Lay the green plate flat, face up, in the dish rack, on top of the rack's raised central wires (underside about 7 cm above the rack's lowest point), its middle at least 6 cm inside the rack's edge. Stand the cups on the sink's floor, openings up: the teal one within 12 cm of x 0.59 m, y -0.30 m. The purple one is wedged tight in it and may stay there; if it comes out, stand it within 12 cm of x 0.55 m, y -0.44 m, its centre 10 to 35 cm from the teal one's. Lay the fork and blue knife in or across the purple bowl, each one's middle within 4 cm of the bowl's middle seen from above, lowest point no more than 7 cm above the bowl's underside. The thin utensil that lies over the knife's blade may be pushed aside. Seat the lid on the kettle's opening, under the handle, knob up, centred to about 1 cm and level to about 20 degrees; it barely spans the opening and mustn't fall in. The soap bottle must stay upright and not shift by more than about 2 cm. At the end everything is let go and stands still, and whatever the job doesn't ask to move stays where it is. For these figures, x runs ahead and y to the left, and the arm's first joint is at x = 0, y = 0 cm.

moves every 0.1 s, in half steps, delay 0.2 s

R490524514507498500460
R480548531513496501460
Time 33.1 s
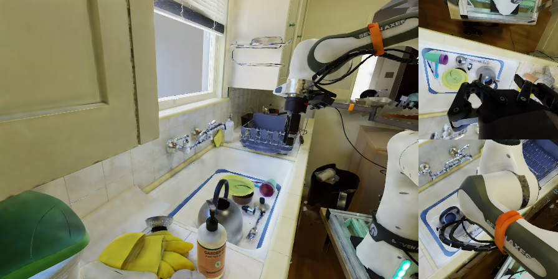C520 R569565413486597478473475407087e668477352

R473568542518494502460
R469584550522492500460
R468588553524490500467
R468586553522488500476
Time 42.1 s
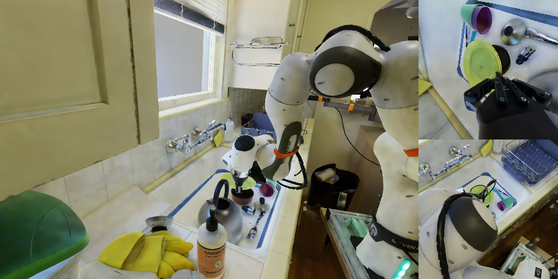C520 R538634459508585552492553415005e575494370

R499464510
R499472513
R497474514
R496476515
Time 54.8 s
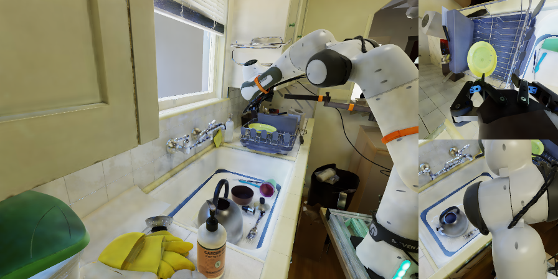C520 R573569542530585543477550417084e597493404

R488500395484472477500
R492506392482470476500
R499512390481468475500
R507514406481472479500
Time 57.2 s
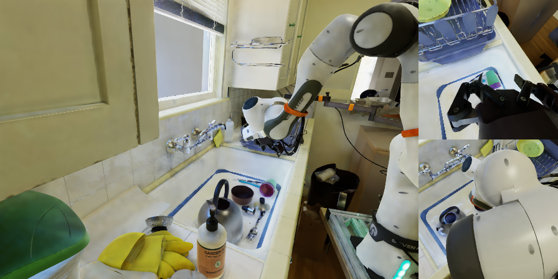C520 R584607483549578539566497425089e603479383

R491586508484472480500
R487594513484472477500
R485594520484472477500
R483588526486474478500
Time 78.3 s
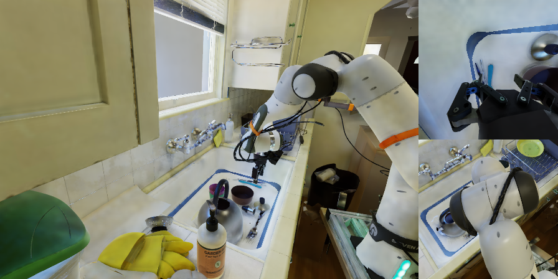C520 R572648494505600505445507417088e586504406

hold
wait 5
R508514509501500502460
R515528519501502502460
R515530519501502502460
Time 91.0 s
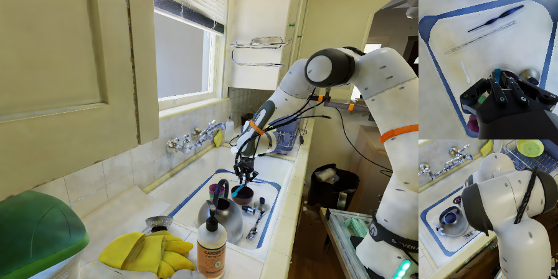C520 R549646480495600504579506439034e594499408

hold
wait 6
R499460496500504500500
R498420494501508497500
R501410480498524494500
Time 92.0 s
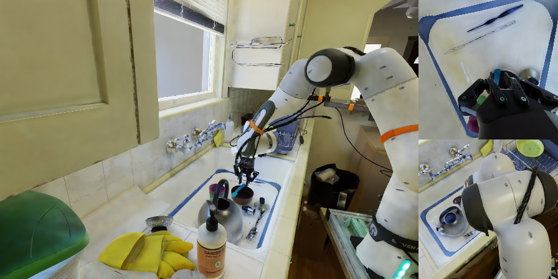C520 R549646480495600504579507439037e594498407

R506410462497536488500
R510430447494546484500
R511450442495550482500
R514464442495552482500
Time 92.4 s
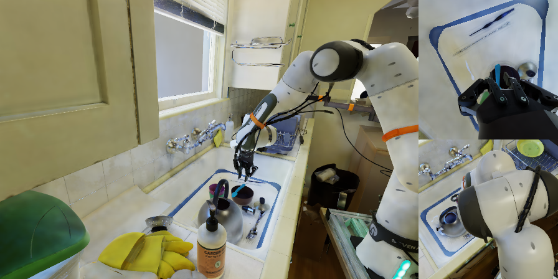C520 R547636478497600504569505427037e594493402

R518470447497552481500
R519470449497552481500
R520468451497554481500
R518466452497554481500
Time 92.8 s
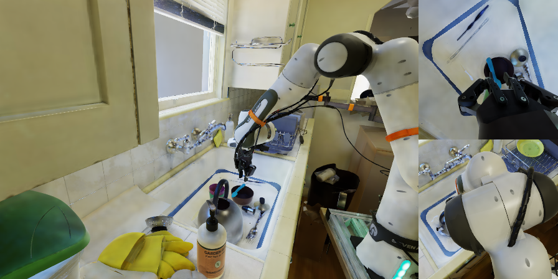C520 R547633469505600501544499410037e592490395

R518464452497554481500
R518464454497554481500
R518464454497554481500
R518464454497554481500
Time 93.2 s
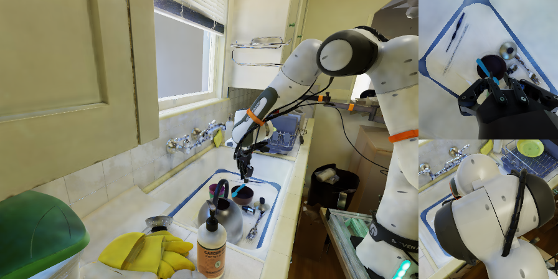C520 R547630463511599497521495402037e591489391

R516464456497554481500
R514464457497554481500
R512464456497554481500
R511464459495554482500
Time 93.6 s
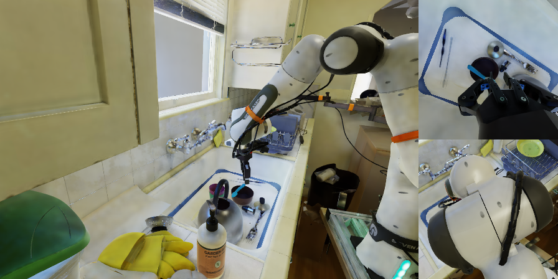C520 R548628456516598491493492401037e590487388

R509466460496554483500
R508470466494554484500
R509472467493556483500
R513478472492556484500
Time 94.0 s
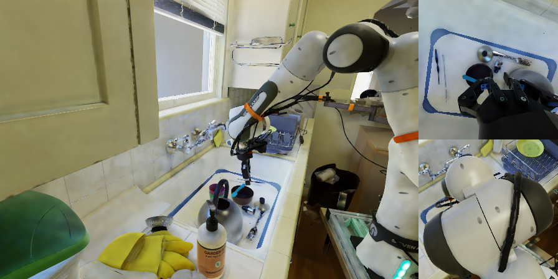C520 R549626450520597484467492406037e591486386

R514482478492556484500
R517488486489556483500
R519494492487554485500
R520504501486554483500
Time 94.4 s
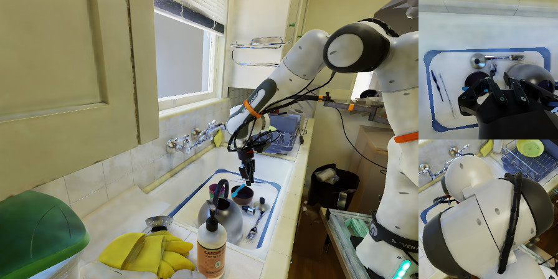C520 R551624446520595474442490419037e590486386

R523512509484554484500
R527520515483554485500
R529524522481554486500
R530526523481554486500
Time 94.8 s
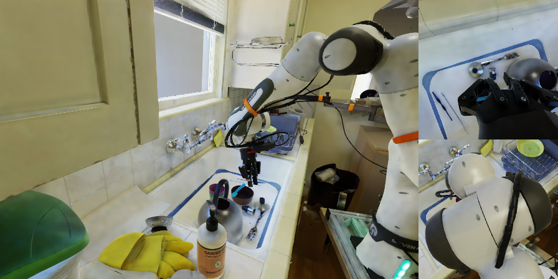C520 R553626445516592463422489439037e590488389

R529528526480554485500
R529528526478554486500
R527528525478552486500
R527528525479552487500
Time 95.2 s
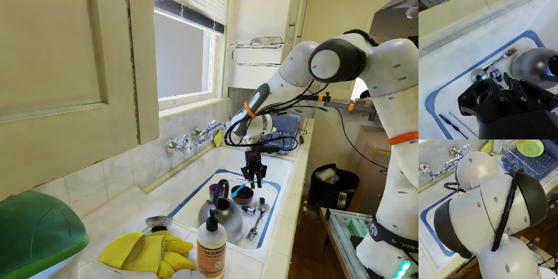C520 R558631447508588452408488463037e588493395

R527526525479552487500
R528526524479552487500
R528524524478552488500
R518514519483536490500
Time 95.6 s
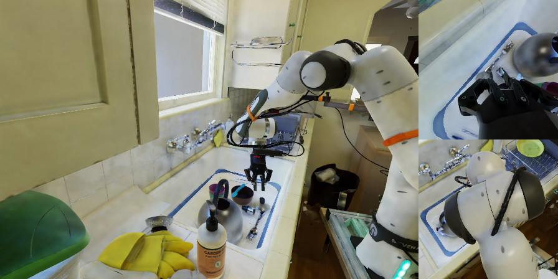C520 R563636450497583444401490490037e588498402

R517512518483534490500
R513510515484532491500
R512510514484532491500
R511506512487522494500
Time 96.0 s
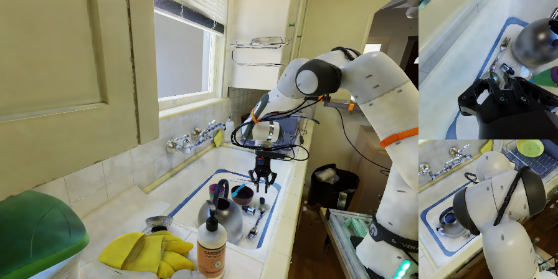C520 R566639452489580440401493510037e589502407

R511504512487520494500
R508502512487518494500
R508502512488520493500
R509504511488522493500
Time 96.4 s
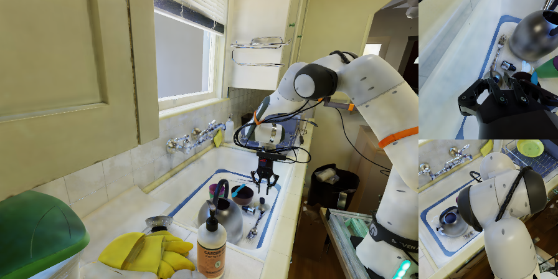C520 R568642453482577439403496523037e590505410

R509504511487522494500
R508500509488516496500
R506496508491508497500
R502492506493504497500
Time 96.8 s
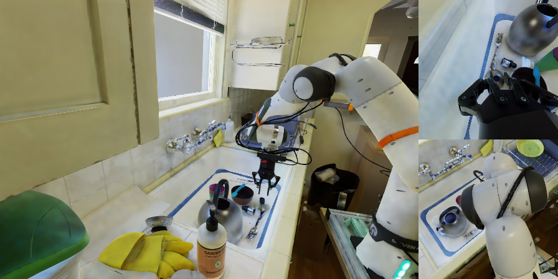C520 R569644454478576439405498532037e590506411

R498490504493502497500
R497490502493502497500
R498490501493502497500
R501492504
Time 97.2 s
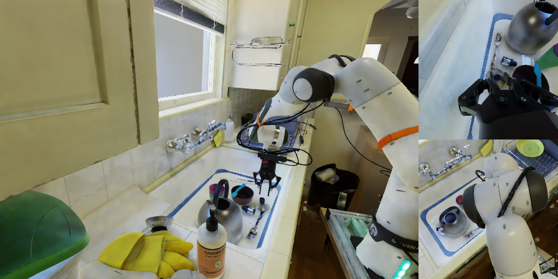C520 R569643454477575438406499533037e591507412

R502496503
R504500502
hold
hold
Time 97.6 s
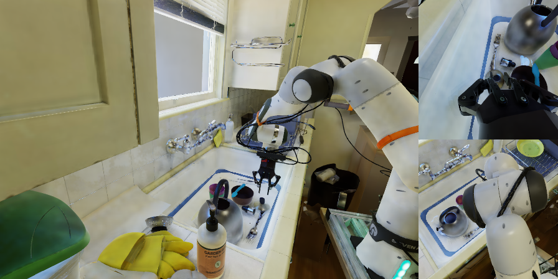C520 R569642455477574437406500534037e590507412

hold
hold
hold
hold
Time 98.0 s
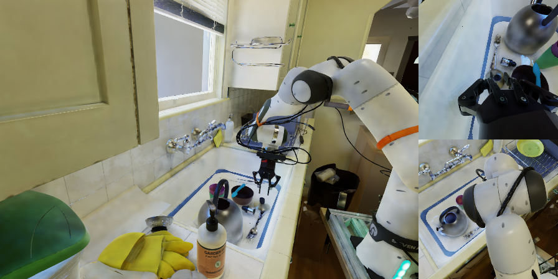C520 R569643455478574437406500534037e590508413

R501514504
R500528507502498499500
R501532509
R500538507
R497538507
R493536504504500502500
R492532506505500504500
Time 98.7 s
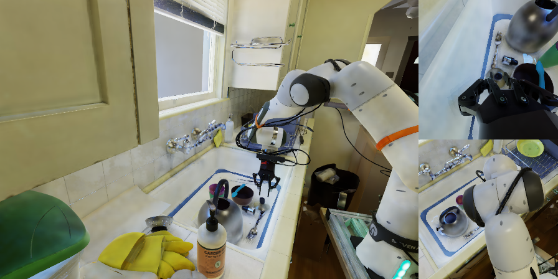C520 R570646455480574436406502533037e589510414

R488528503505500504500
R486526500506500506500
R486528497506502506500
R488528496506502506500
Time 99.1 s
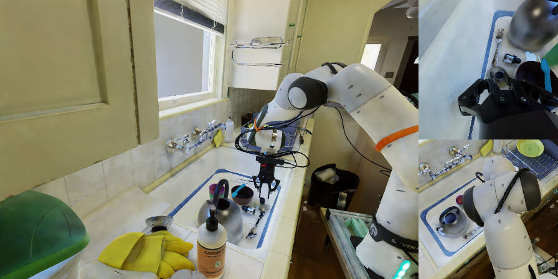C520 R570649455480574436405503532037e588513415

R491522497505500504500
R493516497505500504500
R493512500505500504500
R493510500506500506500
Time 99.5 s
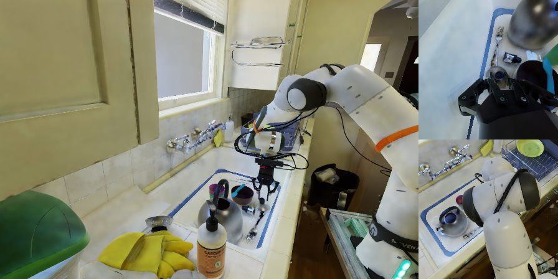C520 R569651454480574436406503533037e588513415

R493510500506500506500
R496508498503500505500
R498504497
hold
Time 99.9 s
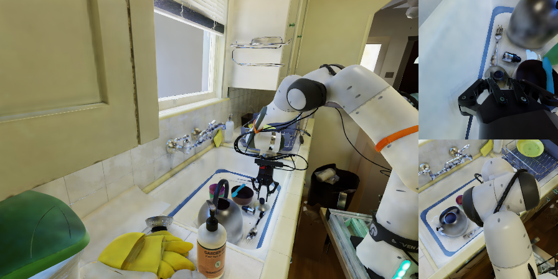C520 R568652454480575438406502533037e588513415

hold
hold
hold
R499496498
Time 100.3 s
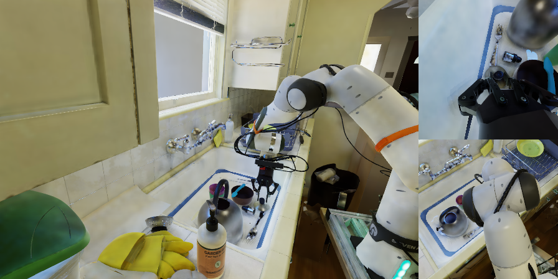C520 R568653454479575438406500533037e588513415

R499496498
R499496498
R499496498
R499496498
R499496498
R499496498500500500464
R500498500500500500464
R502498499500500500467
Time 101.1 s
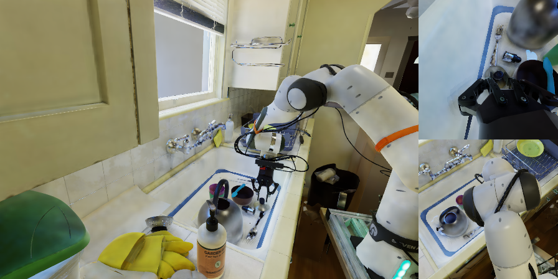C520 R568653454478575438406500533033e588513415

R503500498500500500474
R502500499500500500474
R503500501500500500474
hold
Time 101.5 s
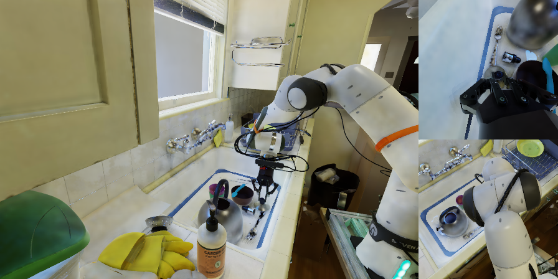C520 R568652454478575438406500533027e588513415

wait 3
R499484496
R499466491
R496438479
R493414468
R493398457
R493390450
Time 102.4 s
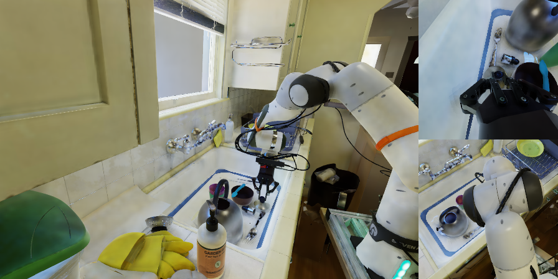C520 R567648453476575438406498534027e590508413

R497416456497500492490
R502444467497500492490
R506472477497500492490
R510490486496500491490
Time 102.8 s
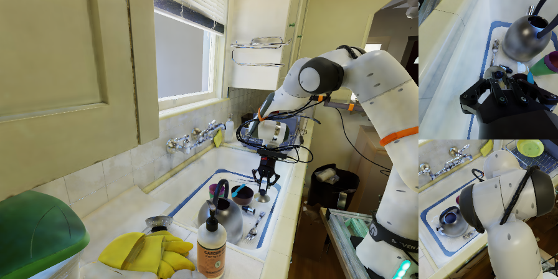C520 R565635448475575439406496533027e593499407

R509496492496500491490
R507498496496500491490
R503496498497500492490
R502498499498500494490
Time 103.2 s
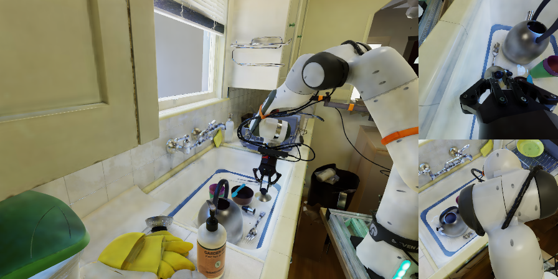C520 R566634447476575439406498533027e593497405

hold
hold
hold
R501502504
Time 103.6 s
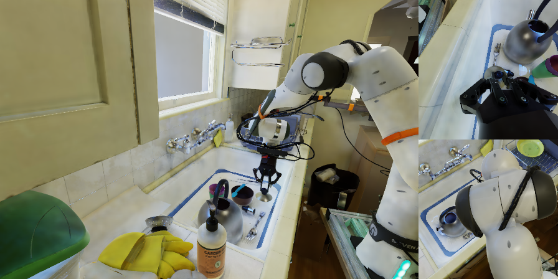C520 R566634446478575438406500533027e592497404

R501502504
R498502504
R498502504
R499502503
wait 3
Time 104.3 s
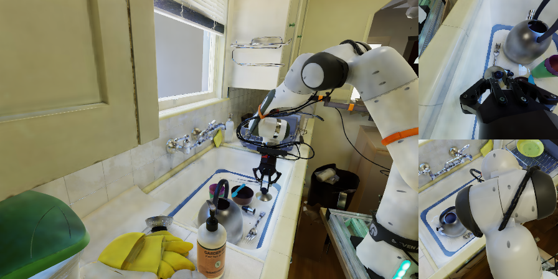C520 R566633447478576438406500533027e592497404

hold
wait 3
R474468479501516502490
R446434459504532502490
R422408437508546504490
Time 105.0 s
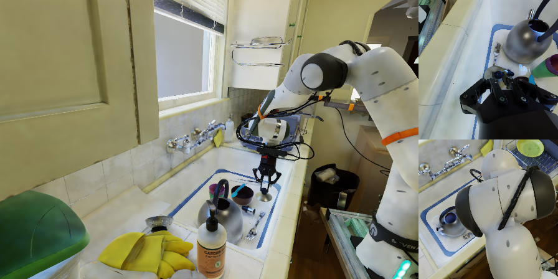C520 R566634447479575438406501534027e593496403

R409388421511554505490
R416394414512558504490
R428406411511562505490
R443428415506562506490
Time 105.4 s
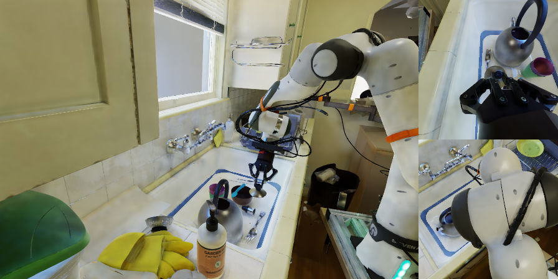C520 R554622441466577446415500553027e598487395

R455444422503562505490
R464460428502562503490
R465470434502562503490
R467480436501562504490
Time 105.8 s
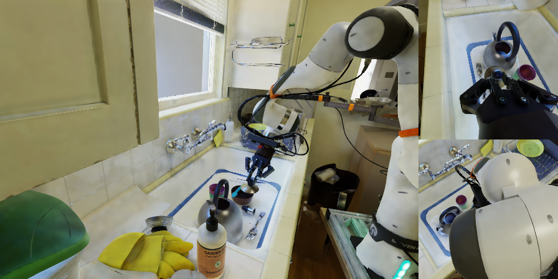C520 R544613432449577462437497577027e608477382

R470486438499562503490
R477492441499560503490
R482496445498560501490
R486500447498560501490
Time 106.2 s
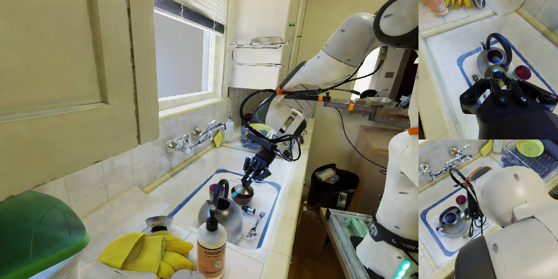C520 R537612426439576476459496591027e613473376

R490504449497560499490
R493506450497558499490
R494508451499556498490
R499510455501550497490
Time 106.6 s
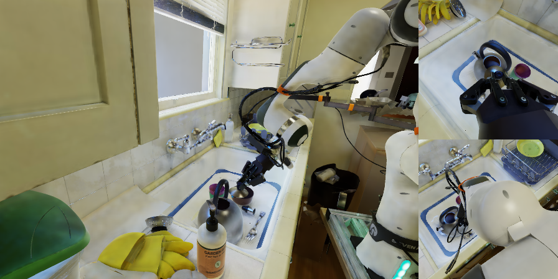C520 R531612421433574493488498599027e614472371

R505510461501544497490
R508508468499536496490
R513506479501524494490
R513508484503520493490
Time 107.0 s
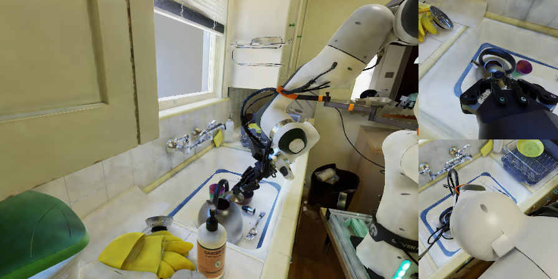C520 R527613415431572508513501599027e613472369

R512510482502520492490
R513512479502522492490
R511516473501522490490
R511518473501520490490
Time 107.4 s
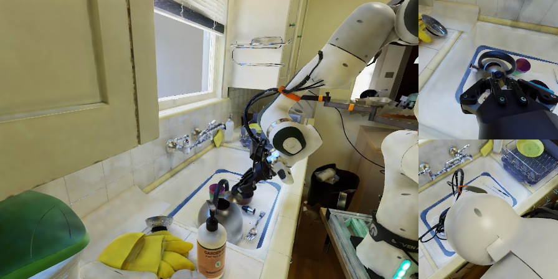C520 R526612415431571516524501597027e612472368

R515520476501514490490
R518520481499506488490
R522520483499502488490
R523518484499500488490
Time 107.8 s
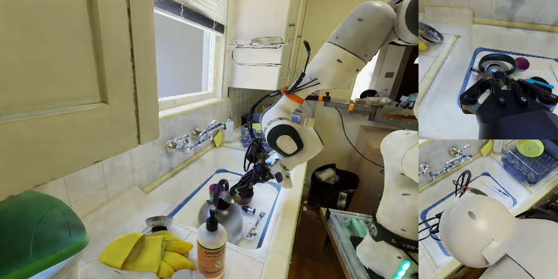C520 R524612413432570522532502595027e612472368

R523518484499500488490
R525518483499500488490
R519514485501500490490
R513510487
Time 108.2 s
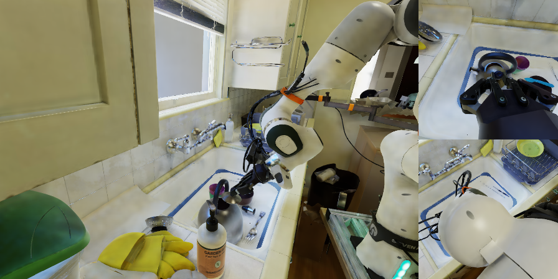C520 R526613413434572522533501595027e611472368

R506506491
R503502498
hold
hold
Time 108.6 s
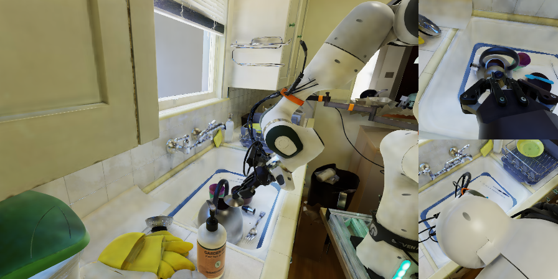C520 R527614411436574522532500595027e610472367

hold
R486502507
R470506516
R457512522
R451516523
R456518520
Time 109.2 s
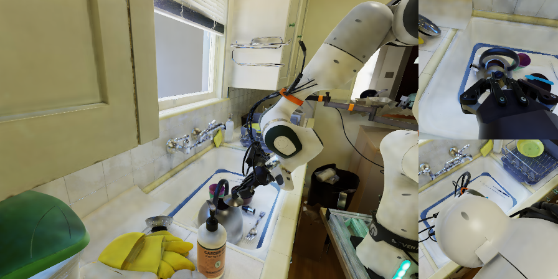C520 R525614412436574522532499595027e609473368

R460520515
R465518512
R469516511
R471514510
